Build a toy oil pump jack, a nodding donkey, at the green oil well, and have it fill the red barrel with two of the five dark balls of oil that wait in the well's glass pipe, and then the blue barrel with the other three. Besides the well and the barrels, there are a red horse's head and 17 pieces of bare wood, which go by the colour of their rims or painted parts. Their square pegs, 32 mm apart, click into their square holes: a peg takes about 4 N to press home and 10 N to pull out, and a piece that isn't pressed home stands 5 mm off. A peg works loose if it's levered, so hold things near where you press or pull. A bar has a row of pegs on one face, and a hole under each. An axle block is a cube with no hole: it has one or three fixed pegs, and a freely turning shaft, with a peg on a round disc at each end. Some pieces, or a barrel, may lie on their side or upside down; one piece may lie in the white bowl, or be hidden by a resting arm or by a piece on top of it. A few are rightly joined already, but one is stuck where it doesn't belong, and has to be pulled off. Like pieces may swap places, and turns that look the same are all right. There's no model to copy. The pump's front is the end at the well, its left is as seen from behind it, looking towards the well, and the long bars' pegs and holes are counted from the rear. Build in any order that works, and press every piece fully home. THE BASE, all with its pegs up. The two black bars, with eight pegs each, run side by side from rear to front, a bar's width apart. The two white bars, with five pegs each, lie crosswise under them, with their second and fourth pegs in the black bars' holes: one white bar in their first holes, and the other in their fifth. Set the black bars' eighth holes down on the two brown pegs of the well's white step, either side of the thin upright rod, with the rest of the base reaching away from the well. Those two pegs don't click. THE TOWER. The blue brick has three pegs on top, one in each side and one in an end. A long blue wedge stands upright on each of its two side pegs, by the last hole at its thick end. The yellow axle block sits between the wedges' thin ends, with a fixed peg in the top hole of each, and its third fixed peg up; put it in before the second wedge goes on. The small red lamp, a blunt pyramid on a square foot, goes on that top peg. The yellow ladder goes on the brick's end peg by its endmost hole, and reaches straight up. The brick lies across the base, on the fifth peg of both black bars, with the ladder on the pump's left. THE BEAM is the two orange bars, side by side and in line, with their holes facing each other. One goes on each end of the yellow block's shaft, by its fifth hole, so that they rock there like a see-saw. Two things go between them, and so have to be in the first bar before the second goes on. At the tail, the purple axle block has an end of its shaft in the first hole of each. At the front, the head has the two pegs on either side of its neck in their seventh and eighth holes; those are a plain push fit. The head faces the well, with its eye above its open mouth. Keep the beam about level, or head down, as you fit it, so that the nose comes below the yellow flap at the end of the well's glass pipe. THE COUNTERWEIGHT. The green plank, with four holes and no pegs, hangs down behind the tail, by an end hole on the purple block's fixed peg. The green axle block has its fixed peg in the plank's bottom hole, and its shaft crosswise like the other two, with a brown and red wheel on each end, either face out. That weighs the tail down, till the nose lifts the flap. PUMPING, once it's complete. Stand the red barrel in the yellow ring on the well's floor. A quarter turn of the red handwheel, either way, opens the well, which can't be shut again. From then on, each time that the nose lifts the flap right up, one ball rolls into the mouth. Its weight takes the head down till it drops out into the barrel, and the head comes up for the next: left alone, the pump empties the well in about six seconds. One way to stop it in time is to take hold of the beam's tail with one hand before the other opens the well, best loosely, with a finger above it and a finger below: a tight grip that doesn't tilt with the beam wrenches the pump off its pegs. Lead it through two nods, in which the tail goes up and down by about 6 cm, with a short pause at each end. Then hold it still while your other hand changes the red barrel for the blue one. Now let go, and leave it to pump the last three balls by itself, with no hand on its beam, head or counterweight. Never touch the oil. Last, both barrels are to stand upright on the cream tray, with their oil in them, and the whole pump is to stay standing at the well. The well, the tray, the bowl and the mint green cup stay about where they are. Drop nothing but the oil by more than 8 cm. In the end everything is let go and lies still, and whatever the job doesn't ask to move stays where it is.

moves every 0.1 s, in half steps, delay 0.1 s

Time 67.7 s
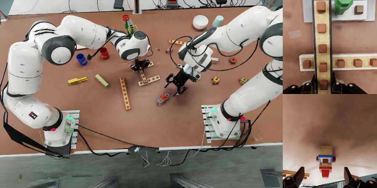C567 R543741354446570453565499424080e612590342 L495753402500600500593500536032e411618353

L500524498500498498490
L500524498500498500490
L500530498
L500534498
L500540498
L500544498
L500550498
L500554498
L500554498
L500554498
L500554498
L500554498
L500550498
L500546498
L500534498
L500524498
L500512498
L500502498
hold
L500500498
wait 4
L500500498500498500514
L500500498500498500510
L500500498500498500510
L502500498500498500506
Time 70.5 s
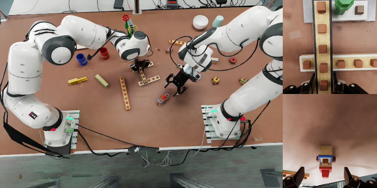C567 R543741354446570453565499424080e612590342 L494753402500600500593500536040e411618353

L508492494
L512486493
L512486495
L506488496
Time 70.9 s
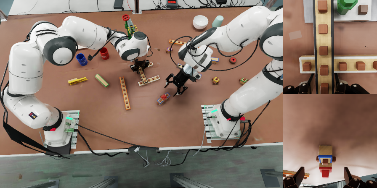C567 R543741354446570453565499424080e612590342 L495754402500600499593501537042e412619353

L500490500
L494492502
L494494502
L494494500
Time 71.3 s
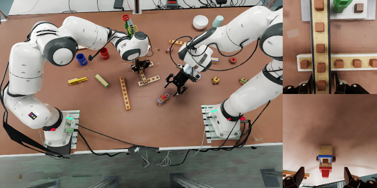C567 R543741354446570453565499424080e612590342 L496754402500600499593500536042e412619353

L496494498
L496494496
L496496496
L494498494
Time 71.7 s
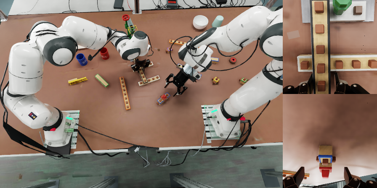C567 R543741354446570453565499424080e612590342 L496753403500600500593500537042e412619353

L494500494
L494502494
L496500496
L500500500
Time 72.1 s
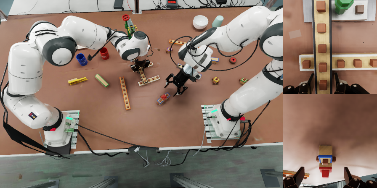C567 R543741354446570453565499424080e612590342 L495753402500600500593500536042e412618352

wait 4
L500494500
R500500498 L500486500
R500502498500502498500 L500468500
R498502496 L498450500
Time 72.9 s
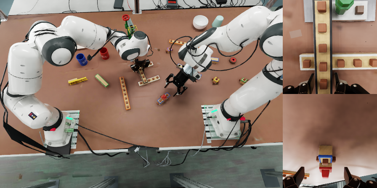C567 R543741354446570453565499424080e612590342 L495752402500600500593500537042e412617352

L494432498
L490424493
L490438491
L489446489498504504500
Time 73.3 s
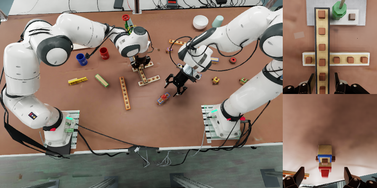C567 R542741353447570453565499424080e612590342 L496743403501600501592498538042e410614350

L491458489496504504500
L490464491496504504500
L492470494496506502500
L494474496496506502500
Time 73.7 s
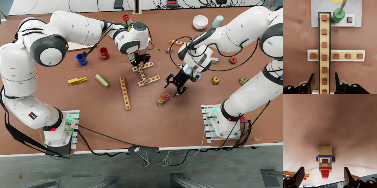C567 R543741353447571453565499424080e612590342 L496736402501600501592499539042e408610347

L494482496496506502500
L494484494496506502500
L494484494496506502500
L494480494496506502500
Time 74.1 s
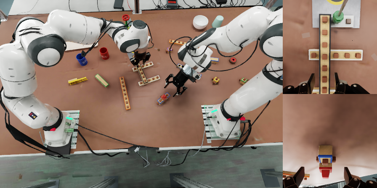C567 R542741353447571454565499424080e612590341 L496733402501600501592499539042e407609346

L494478496496506502500
L492480496496506502500
L494486496496508502500
L494492496496508502500
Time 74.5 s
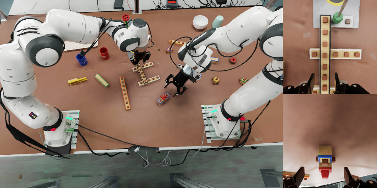C567 R542742353447571454564499423080e612590341 L496731402501600501592499539042e406608345

L494496496496508502500
L494498496496506504500
L494498496496506504500
L496498498
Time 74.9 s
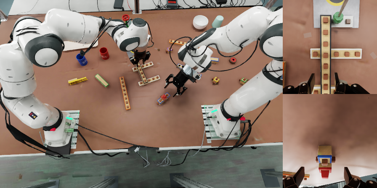C567 R542742353447571454564499423080e612590341 L495731402500600501592500538042e406608345

hold
L504496502
L504498504
L506498502
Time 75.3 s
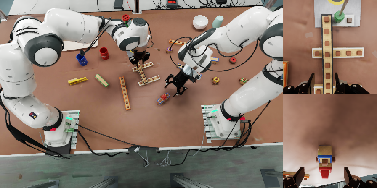C567 R542742353447571454564499423080e612590341 L494730401499600499593501537042e406608345

L504502502
L504504500
L502504500
L502504500
R498504498 L502504500
R494508496 L502504500
R487520487 L502504500
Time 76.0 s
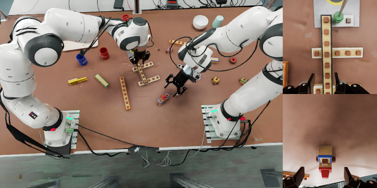C567 R542742353446571454564499424080e612590341 L495730402499600499593501536042e406608345

R479530481 L502504500
R473540474 L502504500
R471544474 L502504500
R471542482 L502504500
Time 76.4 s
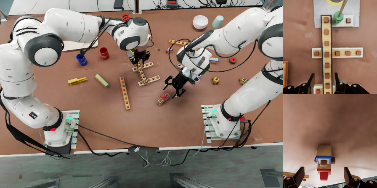C567 R540744350446571455564500423080e610591342 L495730402499600499593501536042e406608345

R471536488 L502504500
R472532494 L502504500
R474528496 L502504500
R476524497 L504502502
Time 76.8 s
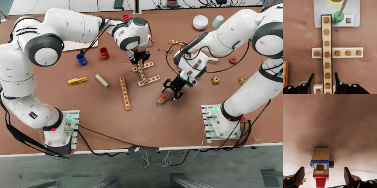C567 R538748347447571455564500424080e607593346 L495730401499600499593501536042e406608345

R478524497 L504500502
R478522497 L504500502
R480520499
R480518499
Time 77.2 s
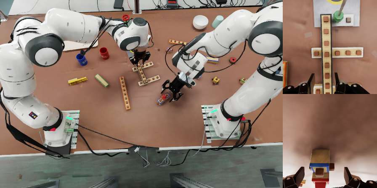C567 R537750346447571455564499424080e605594348 L495730401499600499593501536042e406608346

R482516501
R484514501
R486512503
R488510503
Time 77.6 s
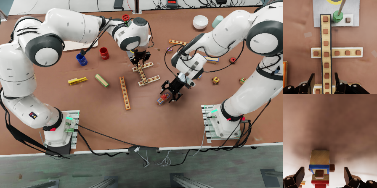C567 R536751346447571454565499424080e604595349 L495730401499600499593501536042e406608346

R488510503
R488510503
R488510503
R492508502
R496506502
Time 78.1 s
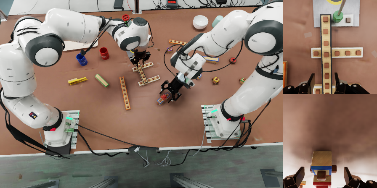C567 R535751346447571454564499424080e603596350 L495730402499600499593501536042e406608346

hold
hold
R502496500
R502494502
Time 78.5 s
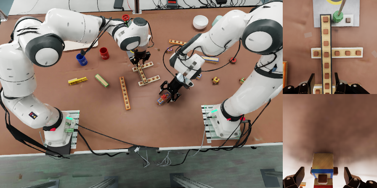C567 R534752346447571454565499424080e602597352 L495730402499600499593501536042e406608346

R502494502
R502494502
R502494502
R502494500
R502494500
R502494500502500502460
R502494500502500502460
R502494500500500502460
R502494500500500500460
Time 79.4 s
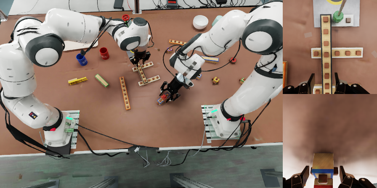C567 R534752346447571454565499424059e602597352 L495730402499600499593501537042e406608346

R502494500500500500460
R502494500500500500460
R504496500500500500460
R504496498
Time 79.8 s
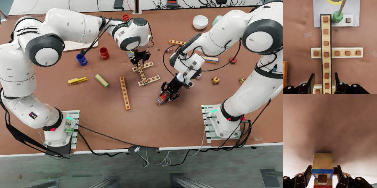C567 R534752347446571454565500424054e603597352 L495730402499600499593501537042e406608346

R504498498
hold
hold
hold
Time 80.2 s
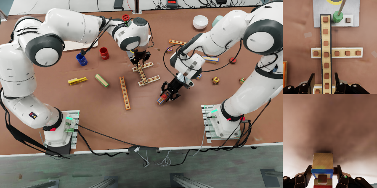C567 R535752347447571454565500424054e603596351 L495730402499600499593501537042e406608346

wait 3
L502494492502504498500
L507488486502508496500
L516476467506520494500
L521464449508530492500
L524448429513542491508
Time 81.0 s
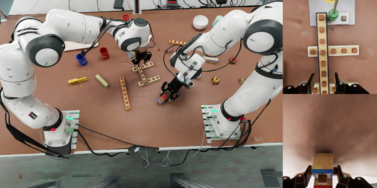C567 R535752347446571454565500424054e603596351 L498730400502600501594498534042e406608345

L521436419517548491508
L515428415521550491511
L509426416523552491500
L505428420524552493507
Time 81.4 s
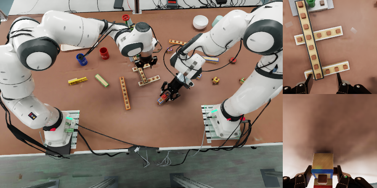C567 R535752346446571454565499424054e603596351 L508723389510599504598489514052e405604339

L502432424526552494500
L504444426528552496500
L506454426530552496500
L508480426530552496500
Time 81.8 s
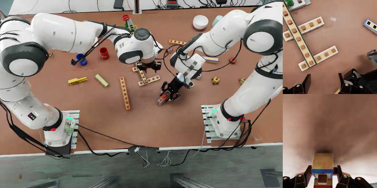C567 R535752346446571454565499424054e603596351 L514714377518598511598483490057e402598331

L510502426530552498500
L510524428530550498500
L512538431530550498500
L505532450524538499500
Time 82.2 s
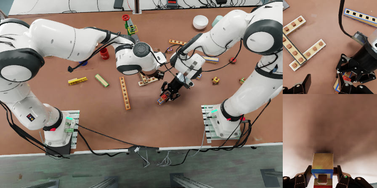C567 R535752346447571454565499424054e603596351 L519714365524595519592483465057e402597327

L509538452522534499500
L517544453524534499500
L516540461520528499500
L521546453520530499500
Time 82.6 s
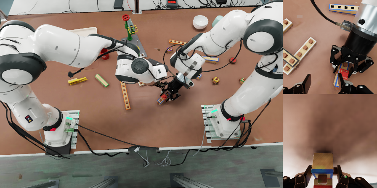C567 R535752346447571454565499424054e603596351 L522719357529592525584487448057e405597325

L523546453520530499500
L523542457520528499500
L520538461516526499500
L520530469516522499500
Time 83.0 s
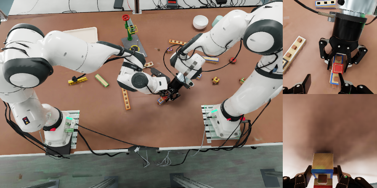C567 R535752346447571454565499424054e603596351 L525726349533590528576492436057e409600324

L521522477514520499500
L519518483512516499500
L519514487510514499500
L515512491508512498500
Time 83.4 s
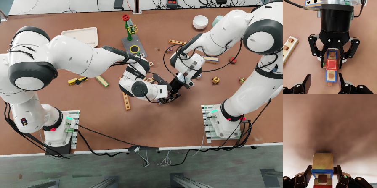C567 R535752346447571454565499424054e603596351 L527729344535589530571496429057e412601323

L512512493508510498500
L512514493508510498500
L513514491508512498500
L513512491508510498500
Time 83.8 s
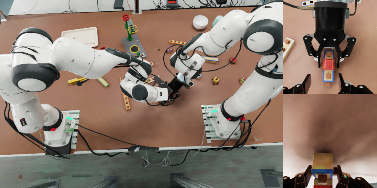C567 R535752347446571454565499424054e603596351 L528730343536588532568498427057e414602322

L510510495506508498500
L508506498504506498500
L506504502504506498500
L506502504504504498500
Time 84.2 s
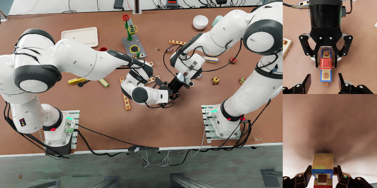C567 R535752347446571454565499424054e603596351 L529732341537587532567499425057e415603322

L506502502504504498500
L504502500
L504504498
hold
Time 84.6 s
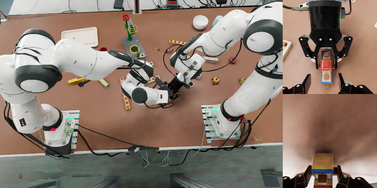C567 R535752347446571454565499424054e603596351 L529732342538586533566500425057e415603322

hold
hold
hold
hold
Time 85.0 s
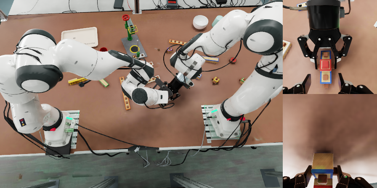C567 R535752347446571454565499424054e603596351 L530732342538586533565500424057e416604322

hold
L502504502
L504508506
L511520511
L517532515
L521542517
L523544515
